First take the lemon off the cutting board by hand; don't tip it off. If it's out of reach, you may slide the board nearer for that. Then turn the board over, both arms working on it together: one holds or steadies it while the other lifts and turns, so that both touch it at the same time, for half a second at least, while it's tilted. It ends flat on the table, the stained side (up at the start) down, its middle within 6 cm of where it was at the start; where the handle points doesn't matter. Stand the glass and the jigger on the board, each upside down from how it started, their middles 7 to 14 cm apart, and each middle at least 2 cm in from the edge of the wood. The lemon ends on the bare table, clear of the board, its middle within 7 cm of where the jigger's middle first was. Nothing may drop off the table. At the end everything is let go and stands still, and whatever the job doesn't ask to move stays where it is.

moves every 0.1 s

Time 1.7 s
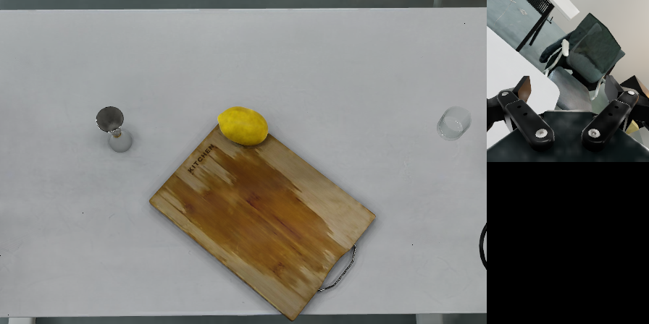C572 R617754373495521598572433518087e602712258 L384733384487495599419442487088e408711265

R496502496497499494494
R492504492495499488494
R484507482490497477490
R478511475485495469493
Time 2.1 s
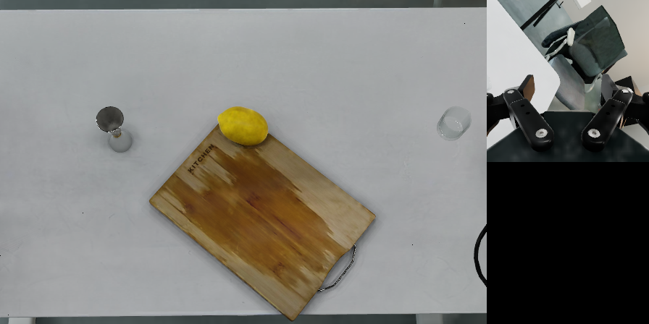C572 R613757369499533594553420528078e607710252 L384733384487495599419442487088e407712264

R472511471483492465489 L508503498497501501500
R471512470481490463492 L515506495495503501500
R468512468479487465487 L529511489491505503500
R467509469478485467491 L540516485486507504500
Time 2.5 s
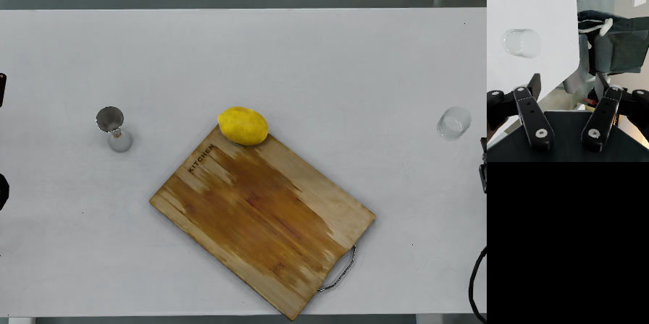C572 R601764355510558581502419558065e614700250 L393737382492506600420440497088e404712259

R465508468478483469486 L549517483484509505500
R462508468477481471491 L550518482484510506500
R460509467477480476486 L552518482484510506500
R459508468478480480490 L551518482484510506500
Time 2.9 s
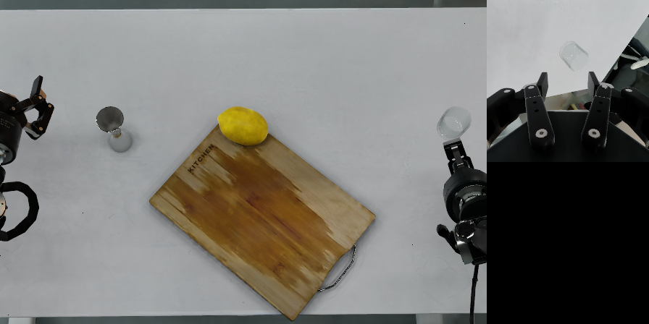C572 R587770339518578559457452577048e612691260 L414745375503529596427436522088e399710254

R457510466479481484485 L552516483485511507500
R458506468481481487490e465451554 L552516483485511507500
R458504470484483491486 L553515484485512507500
R457504471486485494490 L553515485485512507500
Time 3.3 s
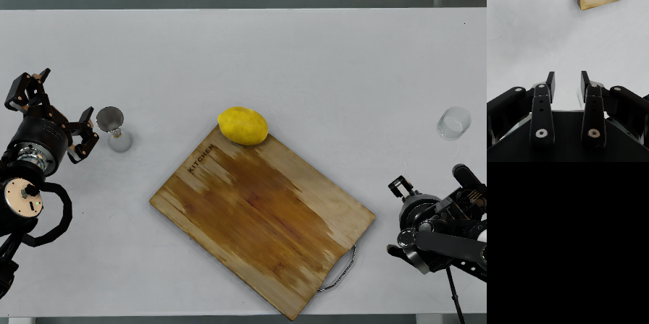C572 R572776322520590539435483574032e601677278 L434754367513552585439437548088e399708258

R457510465486488496486 L552518486486512508500
R458512464487489498490 L552521486486513508500
R458514462489491500490 L550526486486513508500
R459515460490493501494 L548529488486512508500
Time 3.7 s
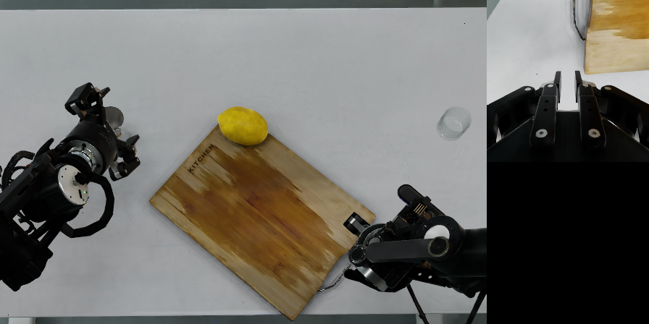C572 R555781307517595525426496567017e587676287 L454765360519570568457444570088e406706267

R467521468492495501500e468512513 L546530488487512507500
R474526476494497500500e469516510 L545527489488512507500
R485523491 L533520492491509506500e525492524
R492520497 L524512496494506504500e519492518
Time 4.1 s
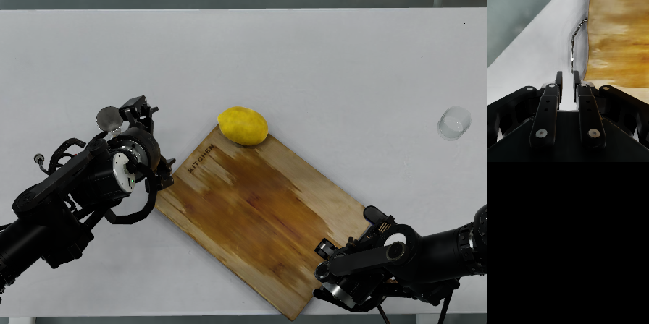C572 R547790300516597519424500565016e577681290 L468775356521582553472453584088e415705277

R499512500 L511504500498503502500
R499505498e493498502 L506501500
Re494495502
R499499502
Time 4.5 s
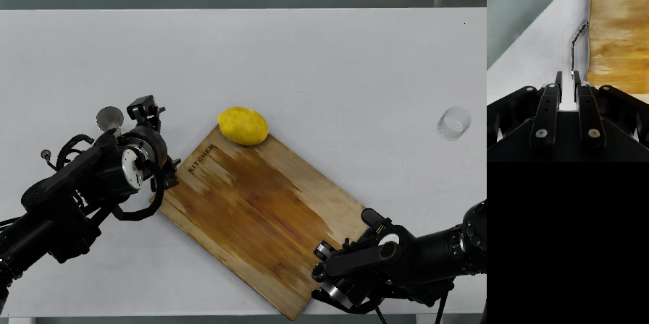C572 R546792300517597519424501565016e575682291 L470776356521583552474453585088e417704279

hold
hold
hold
hold
R500504501
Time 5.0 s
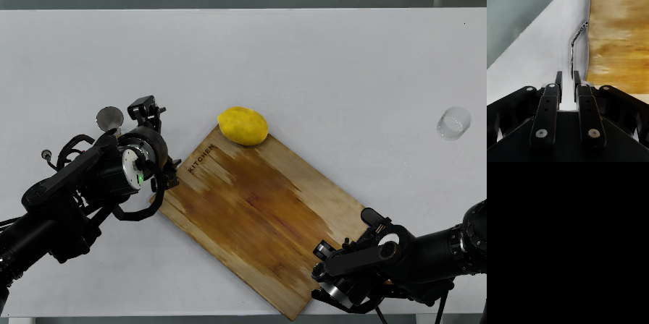C572 R546792300516597519424501564016e575682291 L470776356521583552474453585088e417704279

R500508502
R499512502
R499515503e486502503
R500514503e484500503
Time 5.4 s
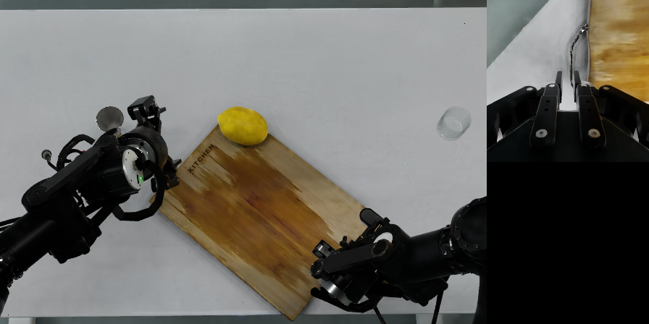C572 R546797301516597518424501565016e572684291 L470776356521583552474453585088e417704279

R499509506
R499508503
R499508500
R498506499e492500501
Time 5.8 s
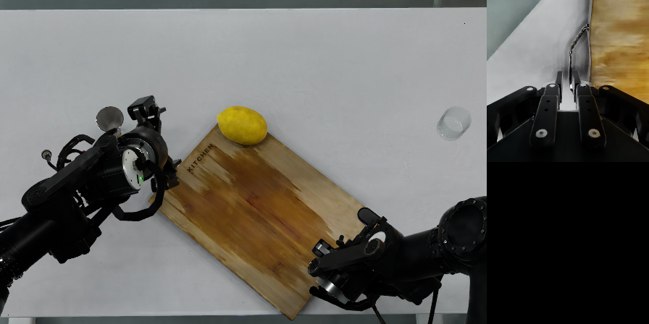C572 R547800302517597518424501565015e570685291 L470776356521583552474453585088e417704279

R498504500e491498502
R499502501500498500485
R500502501500499501485
R500501500500500500494
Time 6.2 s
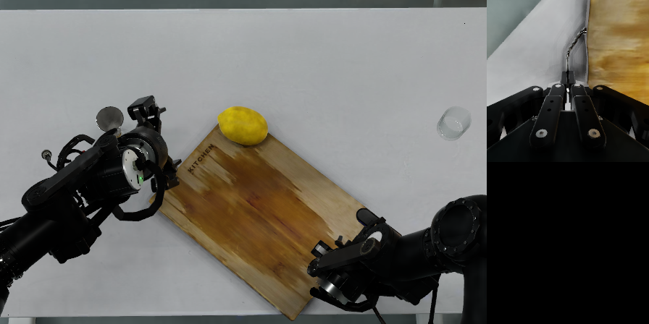C572 R546801302516597518423500564005e568685291 L470776356521583552474453585088e417704279

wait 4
R501500500
hold
R501499502500499500496
R501499503
R501498507501497500496
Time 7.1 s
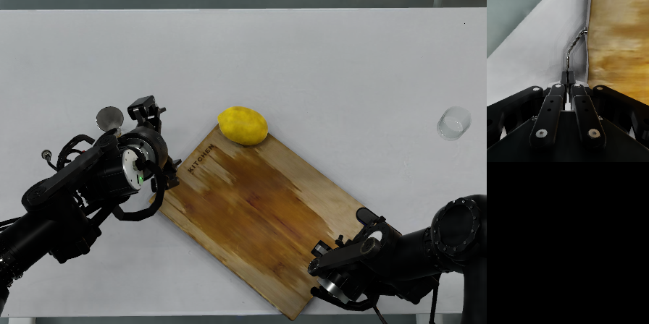C572 R546801302516597518423501563005e568685292 L470776356521583552474453585088e417704279

R501497511501496500496
R501497515501494500496e493491502
R500498517501493500496e492492502
R499498519501491500496
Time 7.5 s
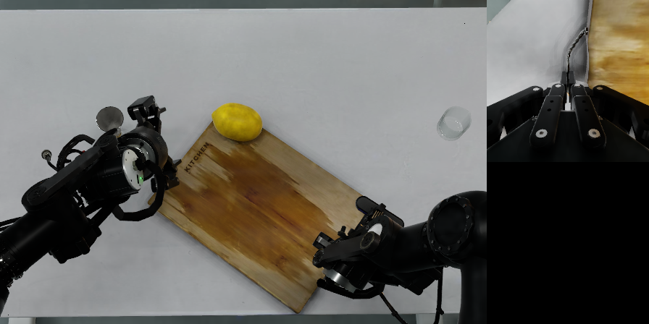C572 R547801307514597520417501556005e566682292 L470776356521583552474453585088e417704279

R498498519501491500496
R499498519501492500496
R499499519500491500496
R500499519500491500496
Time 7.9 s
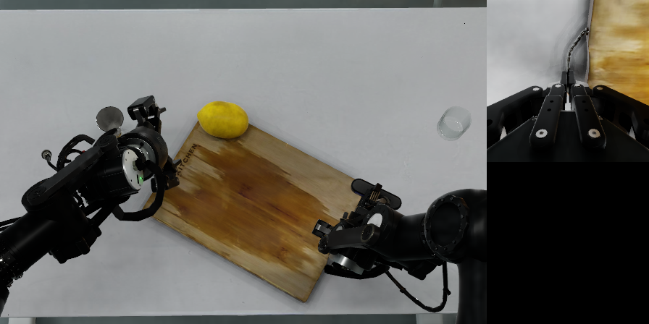C572 R547801314512597521411501545005e565681292 L470776356521583552474453585088e417704279

R499499519501492500496
R499499519501492500496
R499498519501491500496
R499498519501491500496
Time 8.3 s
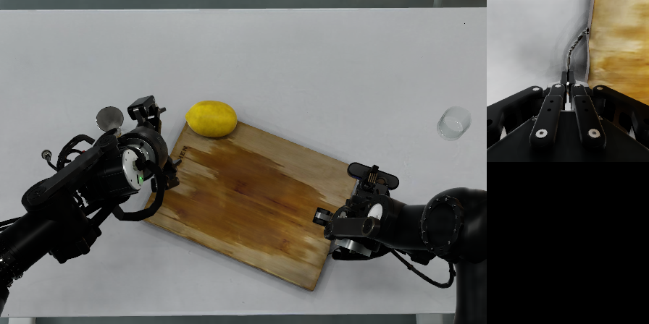C572 R547800320509597522407501536005e564681292 L470776356521583552474453585088e417704279

R499499519501491500496e504504499
R499499519500491500496e505505499
R501500517500493501496
R501500518500493500496
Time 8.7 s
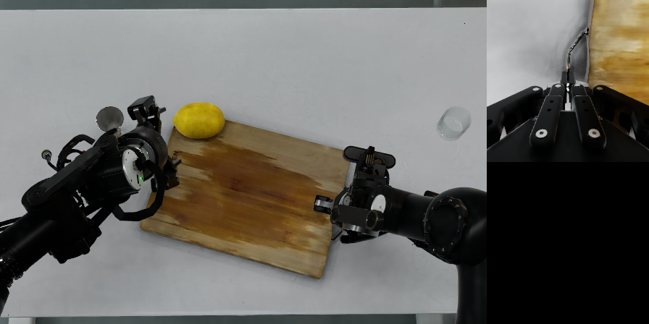C572 R547800328506597523403500523005e565682292 L470776356521583552474453585088e417704279

R501499518500492500496
R500499518501491500496
R500500517501492500496
R500500517500492500496e503509498
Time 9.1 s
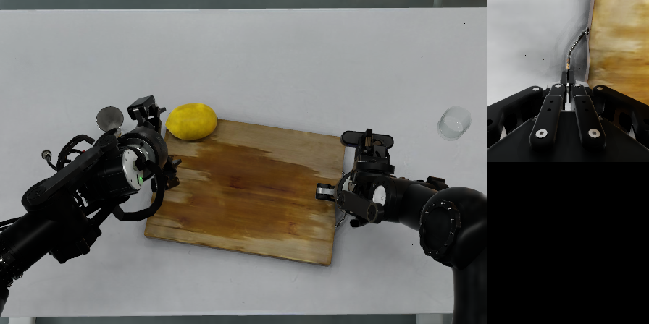C572 R548800336503597524401501511005e564684292 L470776356521583552474453585088e417704279

R500500517500492500496e504510498
R500500513500495501496
R500500511500495500496
R499500508500496500496
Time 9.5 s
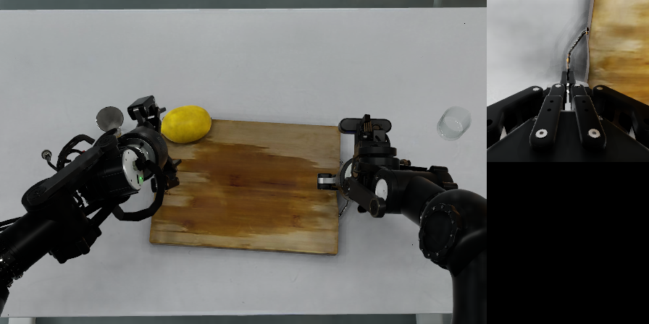C572 R548800341501597524400500503005e565687291 L470776356521583552474453585088e417704279

R499500506
R499500503
Re504502499
Re505501499
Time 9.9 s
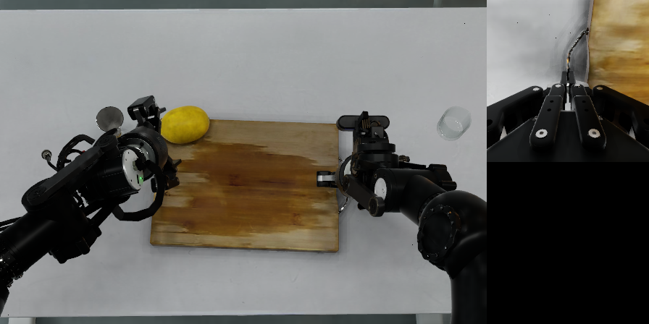C572 R548800342501597524400500501005e564689291 L470776356521583552474453585088e417704279

hold
hold
hold
L502505504503503501500
L504511508506505501500
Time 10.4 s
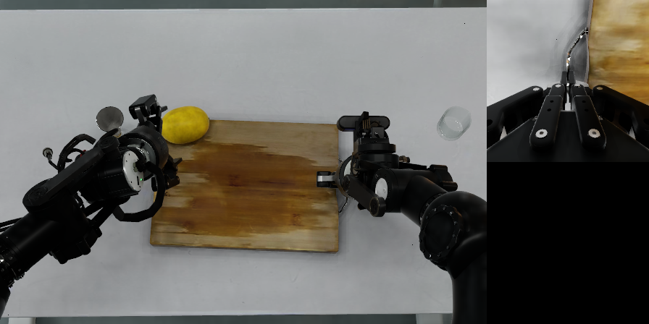C572 R548800341501597524400500502005e565689291 L471777357522581554477451584088e419705279

L507521513507507502500
L509527517508507502500
L510528518505504501500
L510528517
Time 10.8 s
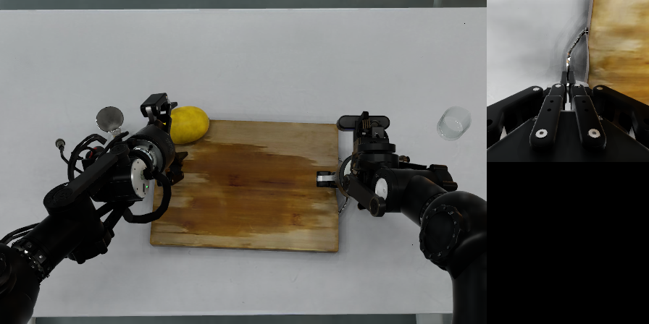C572 R548800342501597524400500502005e565689291 L473788364525577559483443581088e426709279

L509518513
L508509508
L504503504501501501460
L502501503501501501460
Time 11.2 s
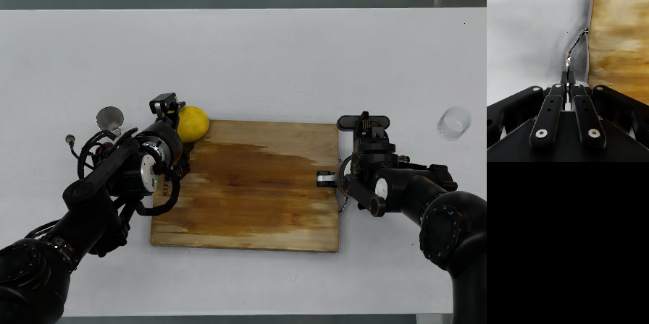C572 R548800342501597524400500502005e565689291 L476791367525577559484443580070e435710281

L501500502500500500460
L500500500500500500460
L500500499500500500460
L499500500500500500460
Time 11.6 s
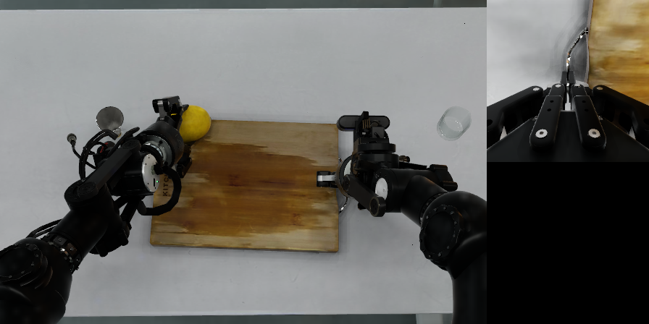C572 R548800342501597524400500502005e565689291 L476791367525576560484443580061e435710281

L498501500
hold
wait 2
L499489497
L498477495
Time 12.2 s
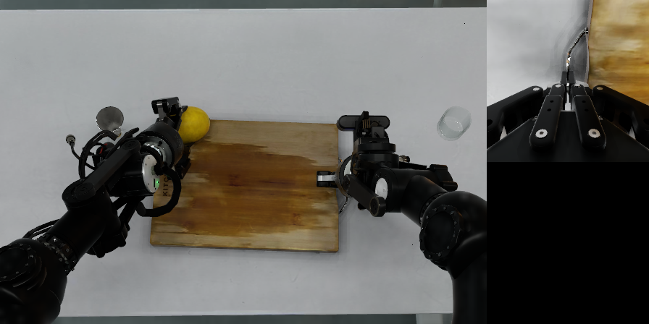C572 R548800342501597524400500502005e565689291 L476789366525577559484443581061e431709280

L488469487
L476467478500499500490
L462476468500497500490
L456482464501497500490
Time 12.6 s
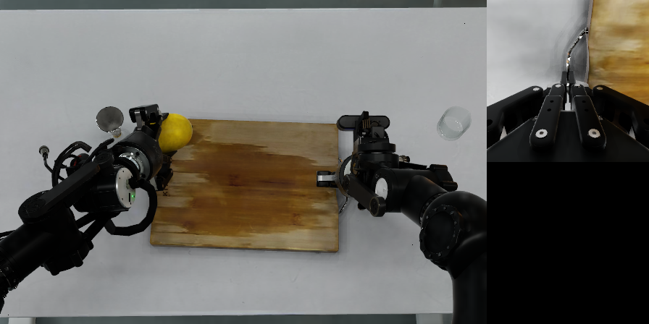C572 R548800342501597524400500502005e565689291 L467778356524576560483443580061e413705274

R500499500e507501499 L451488462500497500490
R500498500e508500499 L451488464500497500490
R500498494 L446492473500497501490
R499495492500502500496 L442496481500497501490
